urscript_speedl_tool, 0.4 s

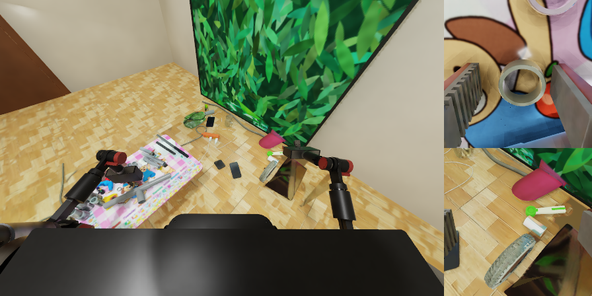R 406 652 509, 2 64 76, 100 -2 -1, 70. L -507 799 347, 0 100 0, 99 0 15, 40. Base. Camera 811, 1 79 61, 100 -1 0

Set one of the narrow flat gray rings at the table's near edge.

speedl(in_tool([0.000, 0.000, 0.000, 0.00, 0.00, 0.00]), a=5) # right
rq_move(0) # right
speedl(in_tool([-0.002, 0.005, -0.003, 0.00, 0.00, 0.01]), a=5) # left
rq_move(204) # left
set_base([0.000, 0.000, 0.000])
